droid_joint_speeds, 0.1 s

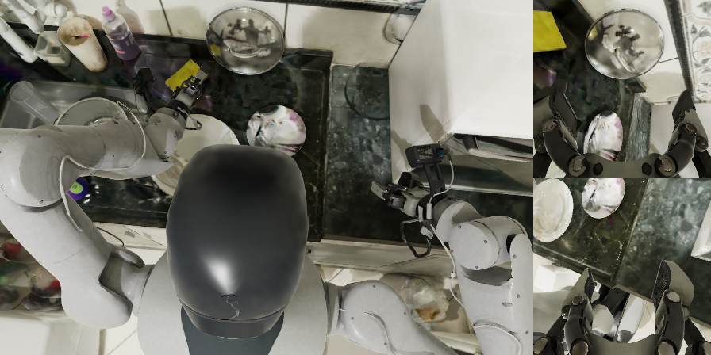R joints 8 34 34 -139 43 7 66, 271 -296 247, 57 45 -68, 32 -89 -32, 71. L joints 108 77 -100 -129 -124 -32 34, 517 174 203, 93 -18 -32, 19 -51 84, 111. Camera 18 -44 1008, 30 2 -95, 10 -100 1

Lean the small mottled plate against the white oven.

[-0.38, -0.64, -0.27, 0.01, 0.27, 0.80, -0.63, 0.54, -0.60, 0.08, 1.04, -0.24, 1.07, -0.11, -0.52, 0.05]
